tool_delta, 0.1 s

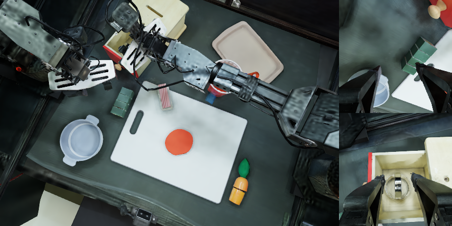R -113 589 291, -60 65 46, 61 0 79, 36. L -195 586 152, 0 100 1, 98 0 22, 53. Camera 697, 1 99 15, 100 -1 0

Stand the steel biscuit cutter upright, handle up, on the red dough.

R488500511500498500499 L500500500500500500501
